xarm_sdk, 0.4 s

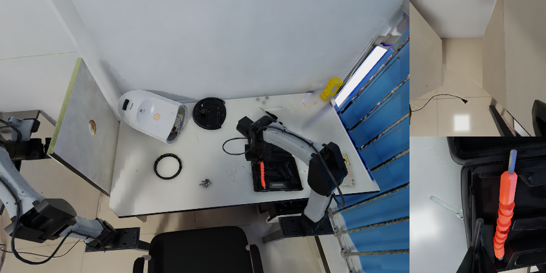R 264 -222 88, -11 -9 -99, -12 -99 11, 4. L 273 568 300, 47 -1 -88, 0 -100 1, 98. Camera -102 15 956, 51 -2 -86, -6 -100 -1
right.set_servo_cartesian([263.8, -221.8, 88.5, 173.9, 5.5, -7.4])
right.set_gripper_position(37)
left.set_servo_cartesian([272.8, 567.5, 300.1, 179.1, -27.9, 0.6])
left.set_gripper_position(850)

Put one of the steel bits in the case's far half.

right.set_servo_cartesian([332.3, -329.2, 104.4, 179.3, 0.9, 10.3])
right.set_gripper_position(11)
left.set_servo_cartesian([272.8, 567.5, 300.2, 179.1, -28.0, 0.6])
